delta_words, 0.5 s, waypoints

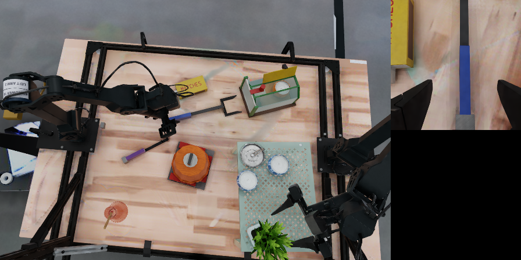R 235 774 -68, -81 47 -36, 40 0 -91, 79. L -69 936 301, 51 85 13, 26 -1 -97, 60. Camera 1005, 1 97 25, 100 -1 0

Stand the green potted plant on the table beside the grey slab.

R left 13 down 12 near 8 cw 1 open 1 L left 16 up 13 tipaway 0 open 1
